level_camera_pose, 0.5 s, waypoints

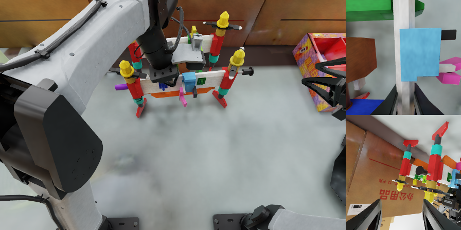R 328 315 254, -50 53 69, -71 21 -67, 49. L -4 395 299, 27 96 4, 11 1 -99, 16. Camera 553, 0 90 43, 100 0 0
R582579314450553569429521433049 L499599325527596504511501401016

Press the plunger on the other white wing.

R582579313450552569429520433050 L499600325526596502512499401000
